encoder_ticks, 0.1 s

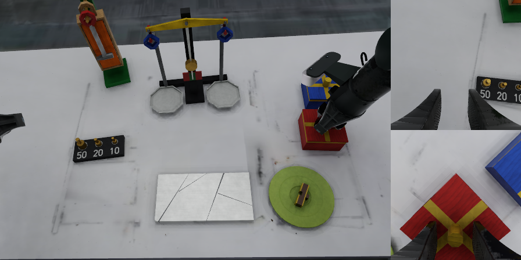R joints 4 100 -58 9 45 -44, 334 -254 66, 14 12 -98, 63 -77 0, 33. L joints 17 59 -39 -10 36 8, 268 354 203, 60 12 -79, 20 -98 1, 25. Camera 17 -2 569, 52 5 -85, -2 -100 -7
2092,3180,1384,2155,2555,1543,33,2238,2717,1609,1937,2458,2137,25

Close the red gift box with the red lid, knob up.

2087,3164,1374,2152,2580,1545,34,2238,2717,1609,1937,2458,2137,26
